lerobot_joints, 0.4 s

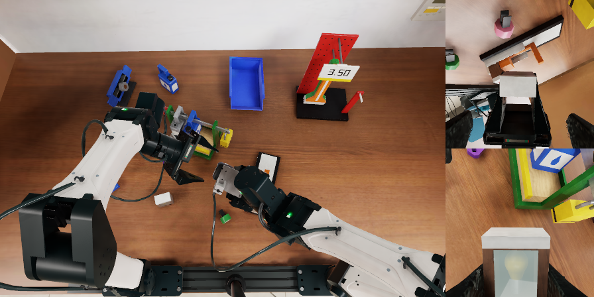R joints 50 79 36 -3 11 -24, 252 11 103, 58 41 -70, 80 -44 41, 41. L joints -6 98 68 -63 51 -56, 272 82 151, -13 -78 -62, 80 -45 40, 79. Camera 56 36 790, 37 1 -93, -1 -100 -1
{"right_j1.pos": 50.1, "right_j2.pos": 78.6, "right_j3.pos": 36.1, "right_j4.pos": -2.7, "right_j5.pos": 10.6, "right_j6.pos": -23.7, "right_grip.pos": 45, "left_j1.pos": -6.5, "left_j2.pos": 98.1, "left_j3.pos": 68.3, "left_j4.pos": -63.2, "left_j5.pos": 51.4, "left_j6.pos": -55.8, "left_grip.pos": 85}

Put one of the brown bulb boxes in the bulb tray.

{"right_j1.pos": 50.0, "right_j2.pos": 78.3, "right_j3.pos": 36.2, "right_j4.pos": -2.6, "right_j5.pos": 9.8, "right_j6.pos": -23.8, "right_grip.pos": 30, "left_j1.pos": -6.6, "left_j2.pos": 98.7, "left_j3.pos": 67.7, "left_j4.pos": -63.0, "left_j5.pos": 52.2, "left_j6.pos": -55.9, "left_grip.pos": 86}
